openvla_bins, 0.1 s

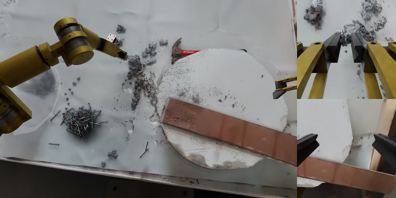R 458 -4 760, 5 37 93, 100 5 -8, 91. L -109 -176 965, 27 2 96, 89 37 -25, 18. Camera 896, -6 -37 -93

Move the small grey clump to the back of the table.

128 128 128 128 128 128 255 124 123 133 131 128 132 0
